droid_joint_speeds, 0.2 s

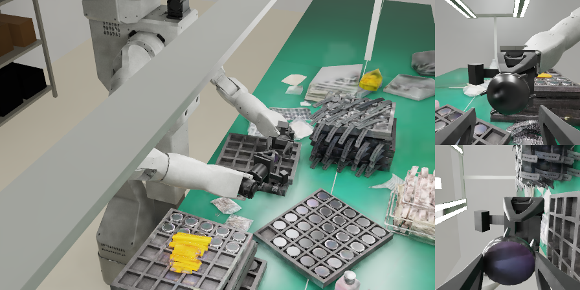R joints -52 -66 84 97 -136 -37 34, 528 -154 246, 21 98 -1, 0 -1 -100, 47. L joints 23 24 -44 -84 44 -13 55, 528 -102 237, 0 -97 25, -100 0 0, 59. Torso joints -273. Base. Camera 849 -1642 1337, -28 78 -56, 94 34 0

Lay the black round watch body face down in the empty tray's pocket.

[0.00, 0.00, 0.00, 0.00, 0.00, 0.00, 0.00, 0.59, 0.02, -0.05, -0.03, -0.01, -0.03, 0.02, -0.05, 0.33, 0.000, 0.000, 0.000, 0.00]
